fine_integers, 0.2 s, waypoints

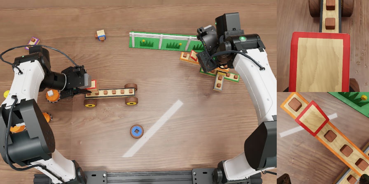R 396 -213 167, 35 4 -93, 40 -91 11, 58. L 321 215 110, 8 -69 -72, -100 -3 -8, 31. Camera 20 38 903, 33 -1 -94, -2 -100 0
39568,-21331,16690,29836,6654,5589,5760,32062,21457,11040,18021,-18023,8018,3135

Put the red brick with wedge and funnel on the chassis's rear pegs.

39569,-21331,16690,29849,6636,5578,5724,31707,20960,10635,18012,-17809,7757,0
